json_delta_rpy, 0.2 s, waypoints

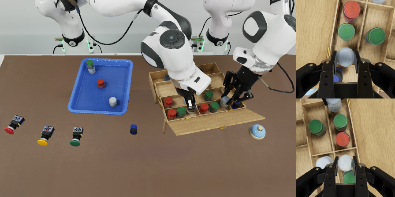R 562 168 138, 0 34 -94, 100 0 0, 33. L 534 306 142, 12 -32 -94, -94 -35 0, 33. Camera 1050 -25 873, -58 2 -81, 2 100 1

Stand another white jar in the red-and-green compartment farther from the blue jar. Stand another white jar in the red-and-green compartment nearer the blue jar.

{"right": {"position": {"x": 3.0, "y": 2.7, "z": -14.2}, "rotation": {"roll": 0.1, "pitch": 0.1, "yaw": 0.8}, "grip": 0.23}, "left": {"position": {"x": 7.2, "y": -5.1, "z": -17.7}, "rotation": {"roll": 0.3, "pitch": 0.2, "yaw": 0.1}, "grip": 0.22}}
